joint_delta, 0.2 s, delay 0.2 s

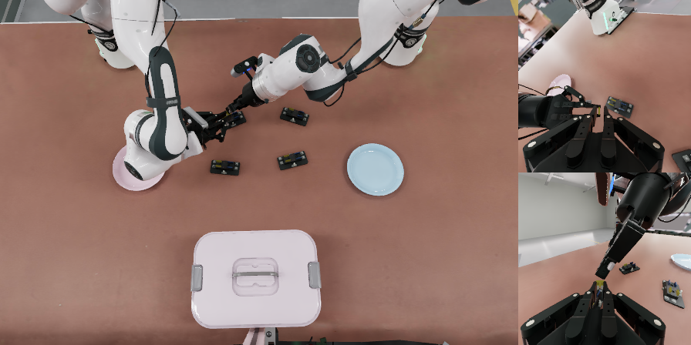R joints -115 -46 135 -110 81 75 -155, 334 -108 111, -70 61 -38, 67 74 -3, 16. L joints -10 37 -51 -122 -6 172 96, 319 -85 138, -11 -60 -79, -70 61 -37, 18. Camera 869 28 1034, -35 -3 -94, -1 100 -2

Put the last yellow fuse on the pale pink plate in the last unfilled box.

R501500500500500500500484 L484517512514507508500499
